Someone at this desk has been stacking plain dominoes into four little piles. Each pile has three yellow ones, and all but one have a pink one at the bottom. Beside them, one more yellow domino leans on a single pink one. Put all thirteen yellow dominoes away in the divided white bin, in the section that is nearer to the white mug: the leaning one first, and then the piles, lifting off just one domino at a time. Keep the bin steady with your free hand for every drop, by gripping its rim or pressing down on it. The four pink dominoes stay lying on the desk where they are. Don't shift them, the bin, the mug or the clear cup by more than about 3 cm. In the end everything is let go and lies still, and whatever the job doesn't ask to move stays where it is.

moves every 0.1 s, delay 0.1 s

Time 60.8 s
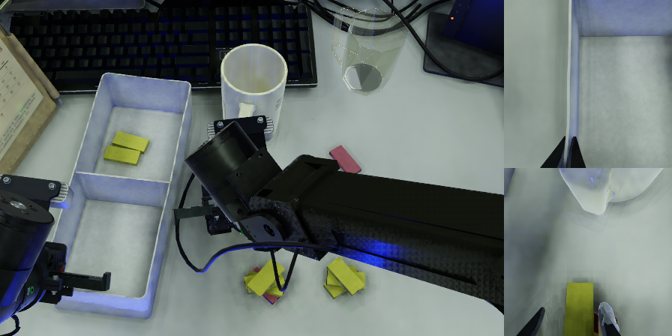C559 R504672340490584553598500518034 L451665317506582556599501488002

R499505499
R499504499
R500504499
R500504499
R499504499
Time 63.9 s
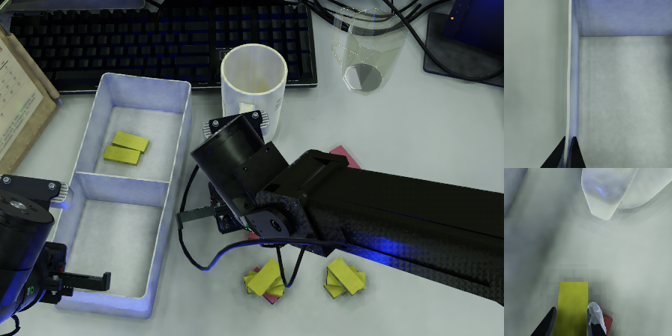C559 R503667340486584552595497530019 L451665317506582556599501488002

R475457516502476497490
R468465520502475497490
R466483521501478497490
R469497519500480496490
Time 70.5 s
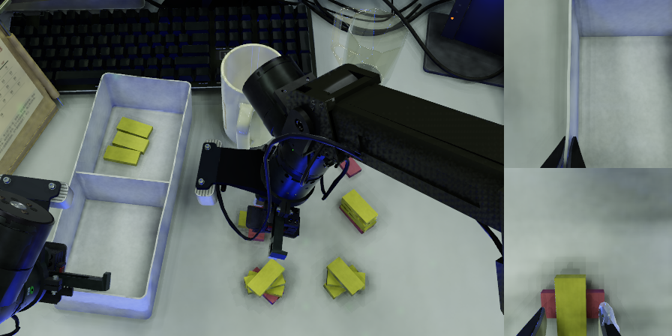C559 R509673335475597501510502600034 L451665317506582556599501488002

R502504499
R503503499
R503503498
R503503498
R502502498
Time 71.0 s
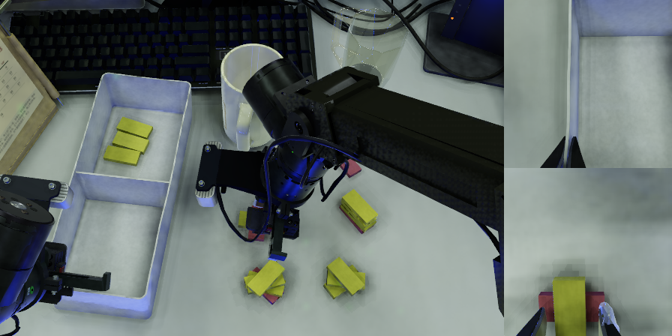C559 R509674334475597501510502600034 L451665317506582556599501488002

hold
hold
hold
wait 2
R500500500500500500476
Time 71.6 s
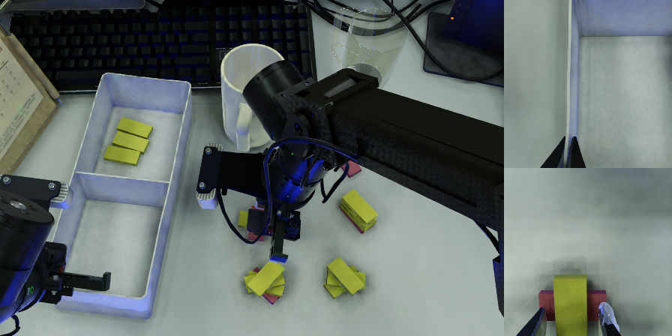C559 R510674334476597501510502600034 L451665317506582556599501488002

R500500500500500500476
R500500500500500500486
R500500500500500500491
R500500500500500500491
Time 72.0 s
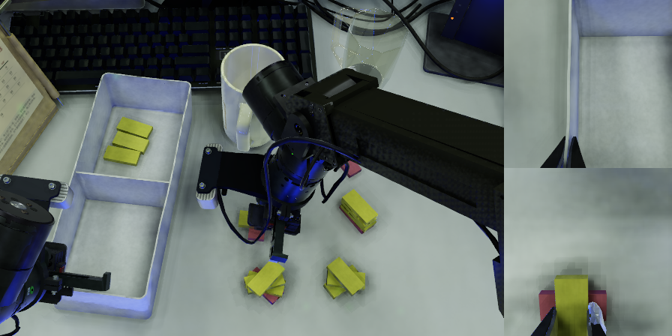C559 R510674334476597501510502600019 L451665317506582556599501488002

R500500500500500500491
R498485502504501504490
R495471504508502507490
R483457513510502510490
R472453520510502511490
R467463521507502509490
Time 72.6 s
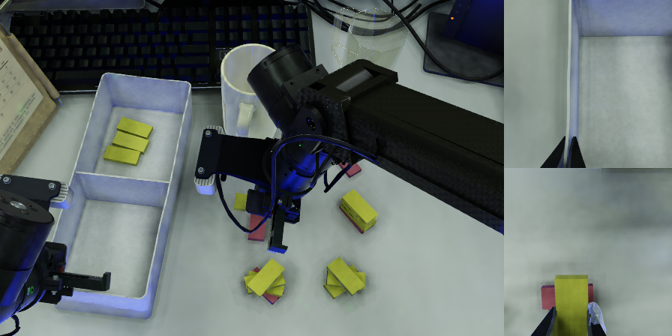C559 R506664337469595510511493599019 L451665317506582556599501488002

R468473519505502508490
R470482518504502506490
R470487519502502505490
R468487521503502505490
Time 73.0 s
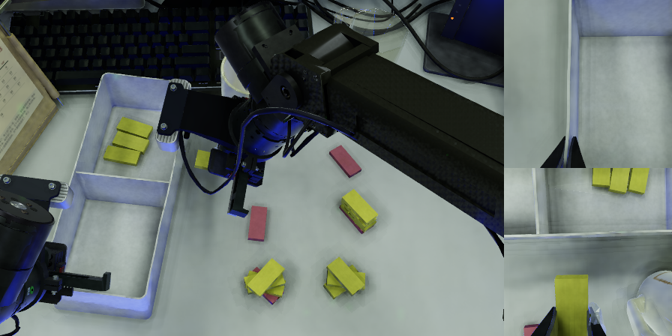C559 R495655345461591517514487598019 L451665317506582556599501488002

R469489521503502505490
R469493521502502504490
R468496523501502503490
R469499522501502503490
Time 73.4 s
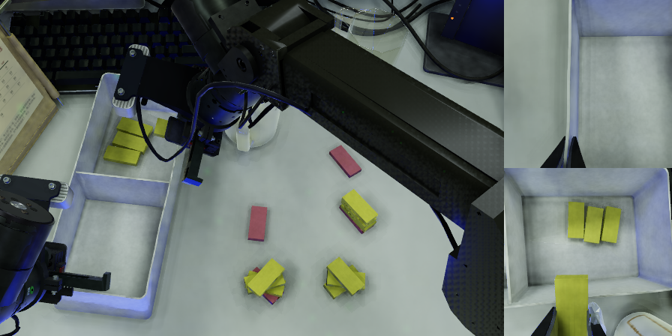C559 R482652353457588521516485597019 L451665317506582556599501488002

R472509519500502502490
R474516518
R477519516500502501490
R486512510
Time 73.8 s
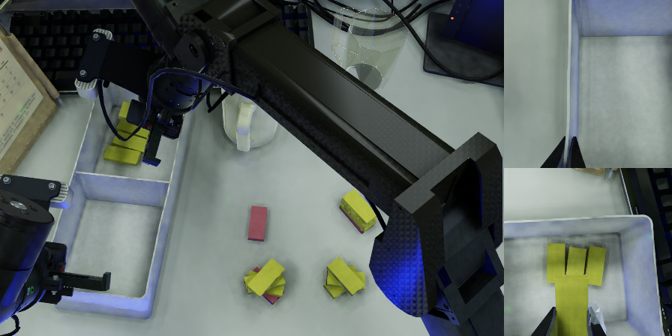C559 R472656360456587522518485597019 L451665317506582556599501488002

R492510506
R495511505
R494513505501502502490
R495513504
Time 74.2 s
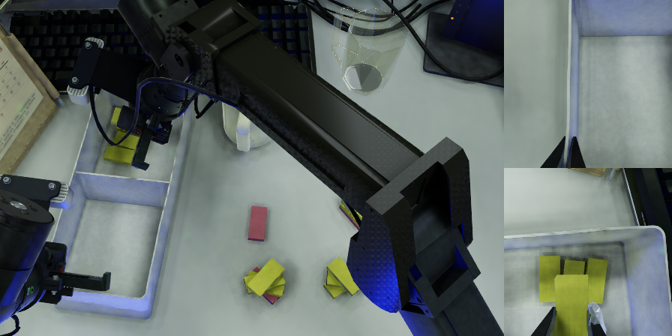C559 R469662362456587522519486597019 L451665317506582556599501488002

R495509504
R495506505
R496506505
R497506504
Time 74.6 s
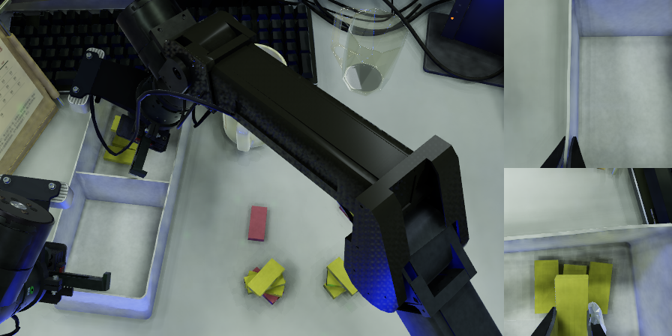C559 R468666362456587522520486597019 L451665317506582556599501488002

R497505504
R496505504
R497502503
R498500503
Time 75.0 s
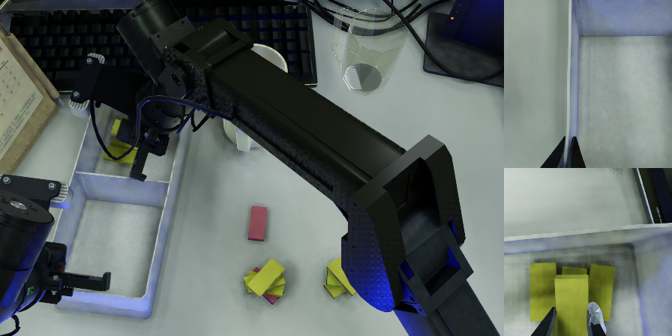C559 R468669362456587522520486597019 L451665317506582556599501488002

R498498503
R497497503
R498497503
R498497503
R498498502
R499498501
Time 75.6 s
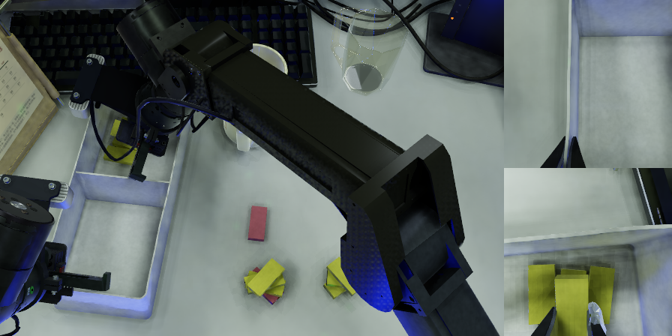C559 R468669363455587522520485597019 L451665317506582556599501488002

hold
hold
hold
R500499500500501500516
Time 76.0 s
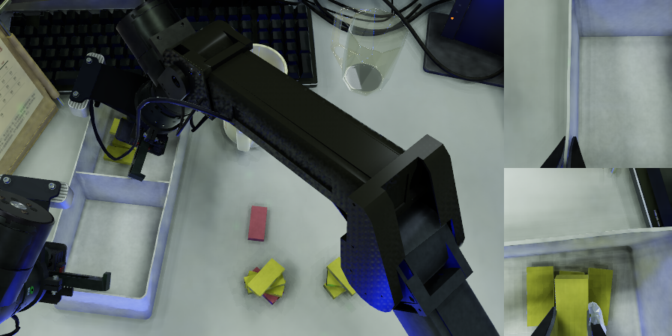C559 R467669363455586523521485597019 L451665317506582556599501488002

R500498500500501500516
R502482497501494499512
R505465494502486499500
R513461486503482498500
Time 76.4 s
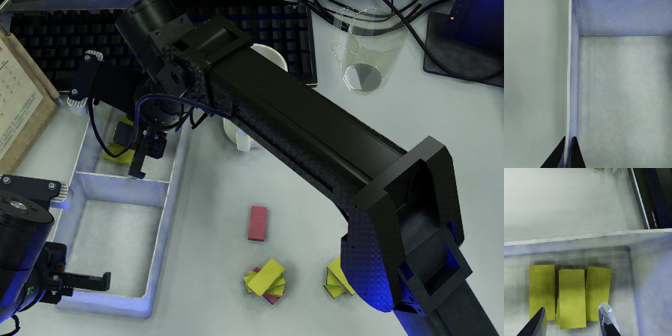C559 R467665363455586522517484597034 L451665317506582556599501488002

R522469477502481497500
R526479472502481496500
R526484472502482497500
R518491478501486498500
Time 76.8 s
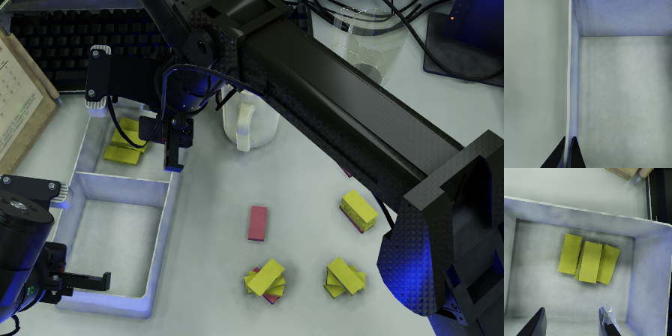C559 R475654355454588515495481598034 L451665317506582556599501488002

R519496479501487498500
R523499475501486497500
R519498479501488498500
R518498480501487498500
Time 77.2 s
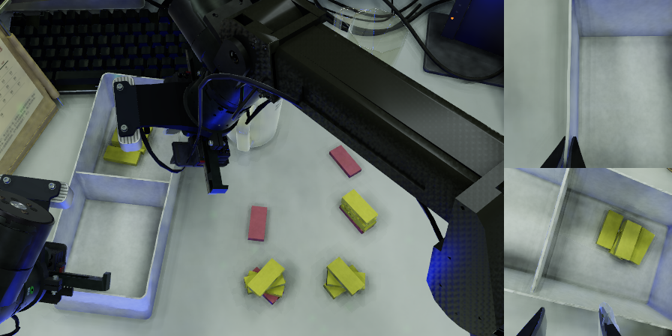C559 R484653347456589508479481596034 L451665317506582556599501488002

R522502475500485496500
R520503478499488496500
R521503477499487496500
R524505474498485495500
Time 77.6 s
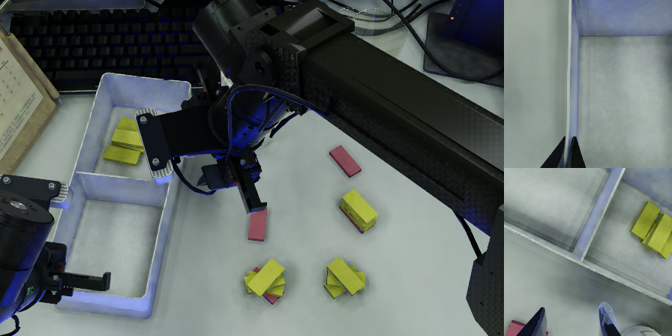C559 R491653339459591502464481591034 L451665317506582556599501488002

R520504477498488495500
R521505476497487495500
R524507473497486493500
R521506477497488494500
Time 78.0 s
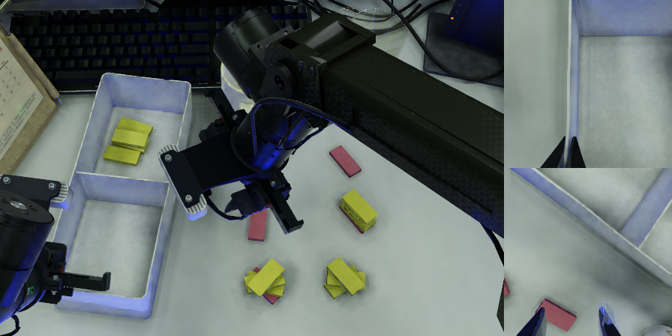C559 R498655331465594495449486585034 L451665317506582556599501488002

R521507479497488494500
R522509479497488494500
R522509478496488493500
R515505485497492495500
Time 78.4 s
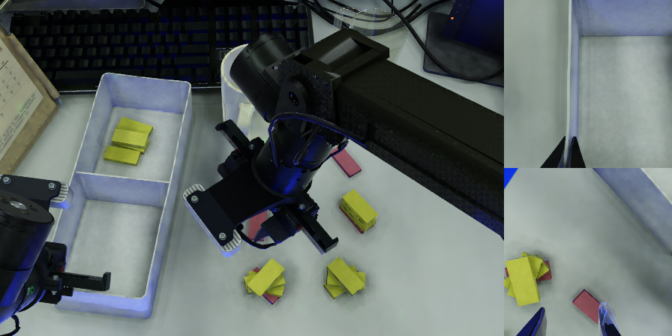C559 R506658323473595488436492577034 L451665317506582556599501488002

R511507489497493496500
R510509489497494496500
R511510489497494496500
R509508490497494496500
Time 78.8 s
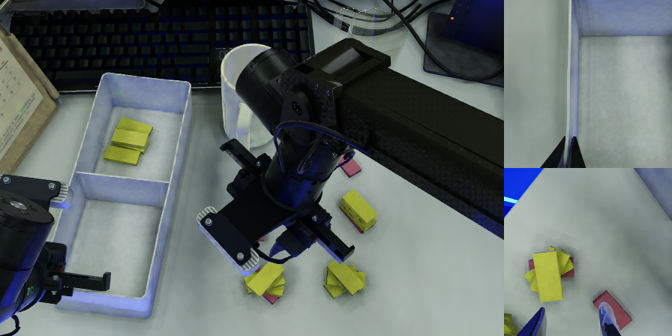C559 R509660320478596484430496571034 L451665317506582556599501488002

R508506492497495497500
R507506492497496497500
R508508491497496497500
R508508491497496497500
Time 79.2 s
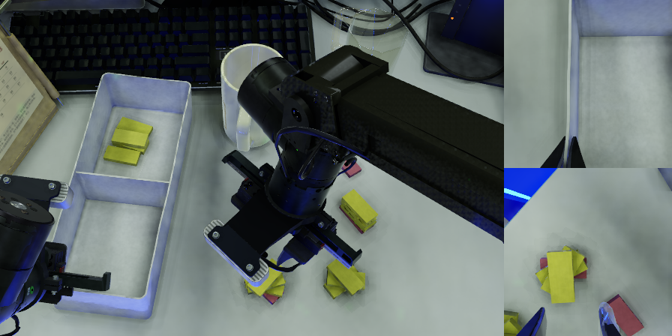C559 R511662318481596482426498568034 L451665317506582556599501488002

R506506493497496497500
R504504495498498498500
R503503496
R503502496
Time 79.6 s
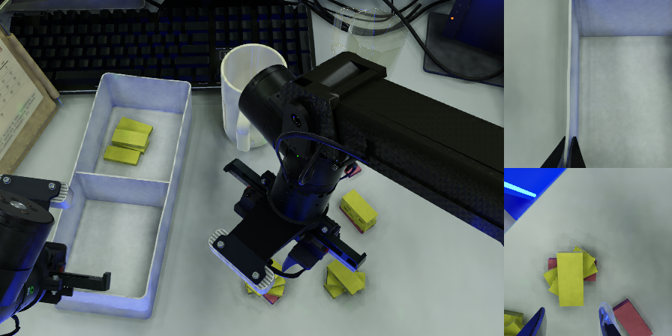C559 R512663317483597481424500566034 L451665317506582556599501488002

R503502496
R503502496
R502502497
R501501498
R501501498
hold
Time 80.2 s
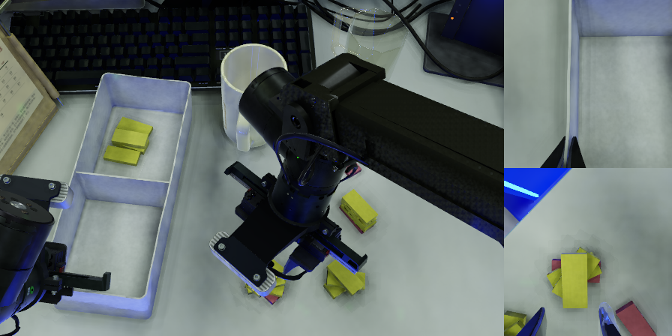C559 R513664317484597480424501565034 L451665317506582556599501488002

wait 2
R499505498
R497509497500499500500
R496511498
R496509500
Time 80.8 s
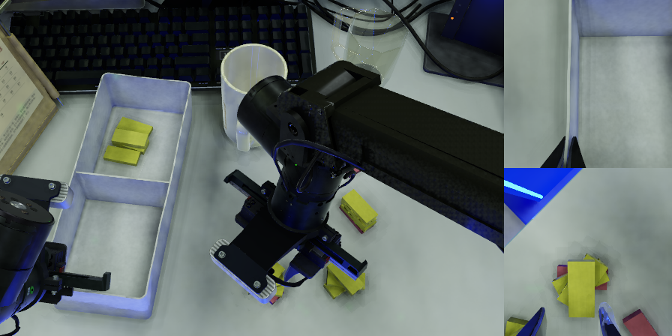C559 R513666315485596478424503564034 L451665317506582556599501488002

R497508500
R497507500
R497506500500500500500
R498505500
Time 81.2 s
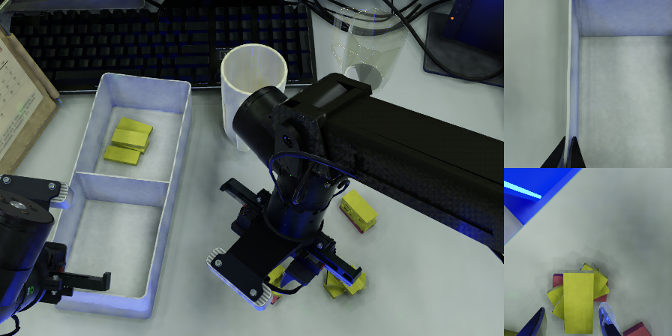C559 R512669314485596478423502564034 L451665317506582556599501488002

R498505500
R498503501
R499502501
hold
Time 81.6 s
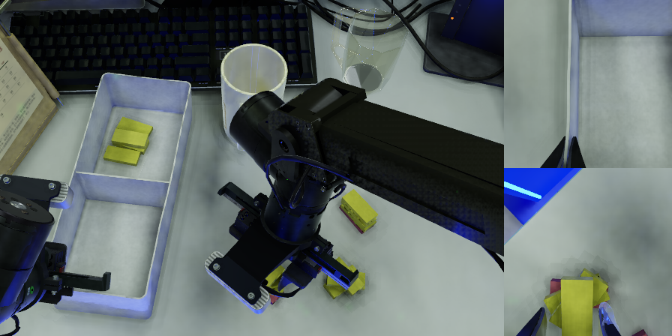C559 R511670314485596478423503563034 L451665317506582556599501488002

hold
hold
hold
hold
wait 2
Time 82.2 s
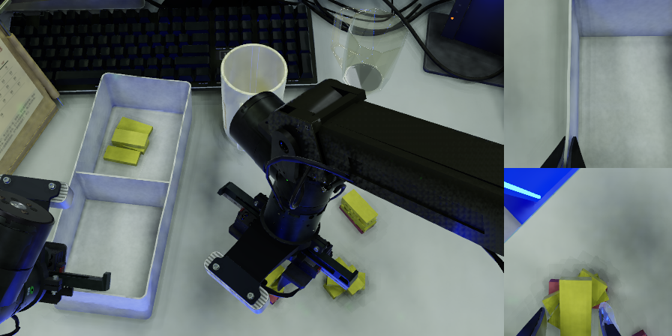C559 R511670314485596478423502564034 L451665317506582556599501488002

R499500501500500500476
R499501502500500500476
R499501502500500500486
R499500501501500500491
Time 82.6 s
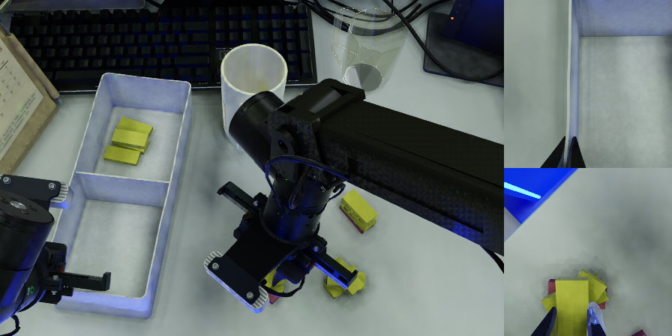C559 R511670315485596478423502564019 L451665317506582556599501488002

R491490508503506505491
R484480515505512510491
R475475522505515514490
R471475525504515515490
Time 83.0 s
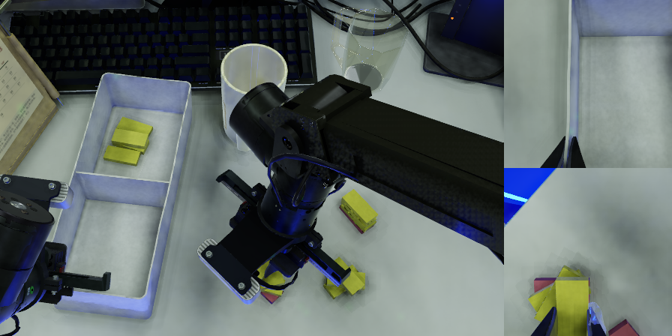C559 R508667318478596483429496570019 L451665317506582556599501488002

R479484517502510510490
R479486517502510509490
R475485520501512511490
R479487516501509509490
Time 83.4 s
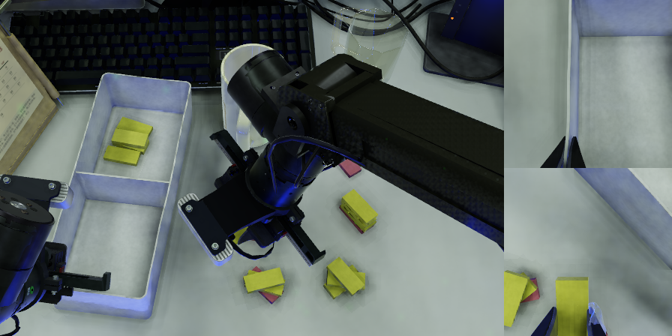C559 R500661325464593492442485580019 L451665317506582556599501488002

R478487517500510509490
R475486521499512510490
R479488517500509509490
R478487517499509508490
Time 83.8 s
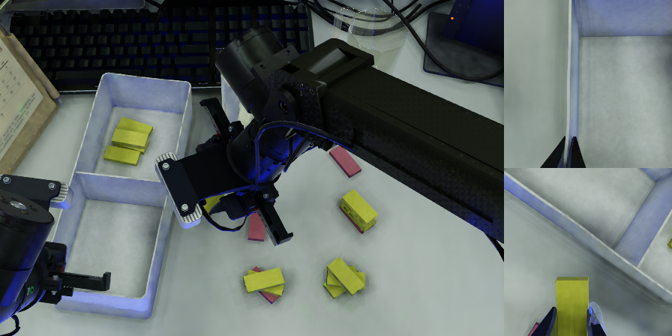C559 R493658332454589498455479587019 L451665317506582556599501488002

R474485521498511509490
R478488516498509507490
R478489517497510507490
R474488521496511507490
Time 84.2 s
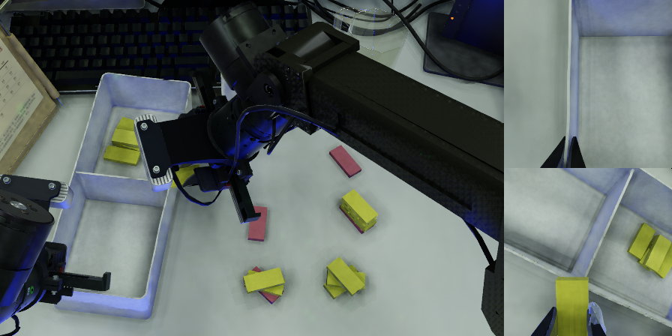C559 R486654339448585503468477592019 L451665317506582556599501488002

R479490516496509506490
R478493516495509505490
R474494520494511504490
R479496515495509503490
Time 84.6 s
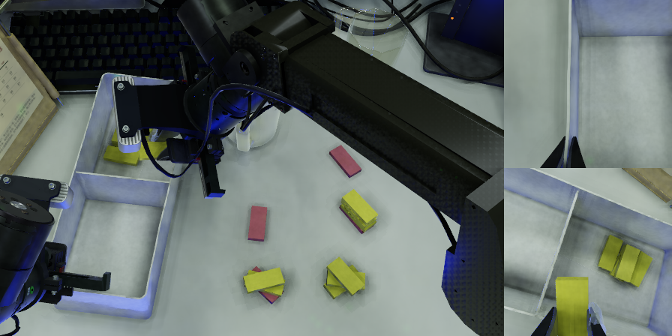C559 R478652347444583506481481596019 L451665317506582556599501488002

R480502514494510502490
R477506520493512502490
R483506516495509502490
R489514509494509500490
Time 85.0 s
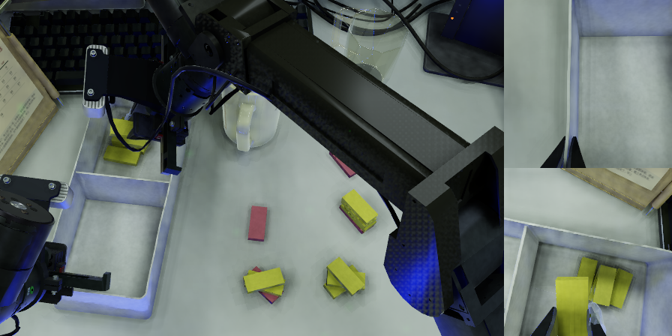C559 R470654354443582507494488599019 L451665317506582556599501488002

R489515509495510500490
R488517510495510500490
R492510506497506501490
R495506504498505501490
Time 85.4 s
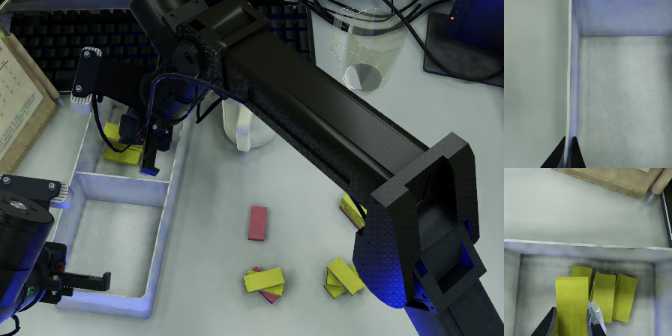C559 R467662356445583507505495600019 L451665317506582556599501488002

R496505504498505501490
R496509504498505500490
R496508503499505500490
R496504503500504501490
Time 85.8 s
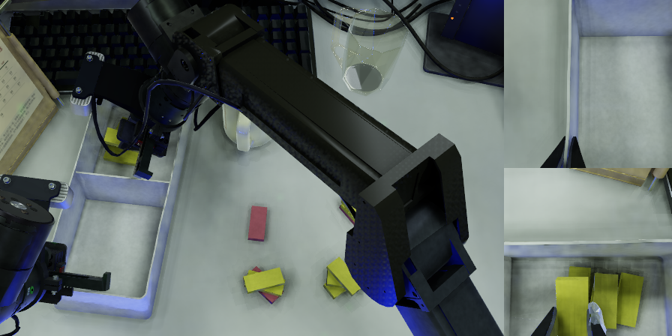C559 R466666357447584507512499599019 L451665317506582556599501488002

R495503503500503502490
R496502503500503501490
R496504503500503501490
R497503502
